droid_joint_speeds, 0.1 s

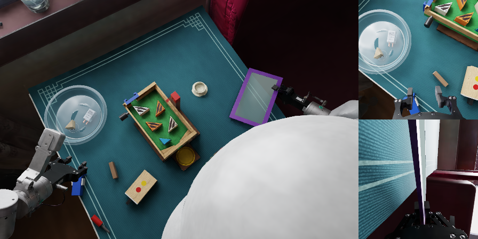R joints 13 70 -107 -69 -10 -2 -76, 243 -451 21, 92 26 -29, 28 8 96, 8. L joints -9 97 33 -121 -62 32 -23, 334 281 196, 32 -38 -87, -77 -64 0, 40. Camera 124 56 916, 22 -14 -97, -52 -86 0

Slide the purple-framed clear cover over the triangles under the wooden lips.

[-0.01, 0.16, 0.02, -0.26, 0.00, 0.07, -0.14, 1.00, 0.00, 0.00, 0.00, 0.00, 0.00, 0.00, 0.00, 0.43]
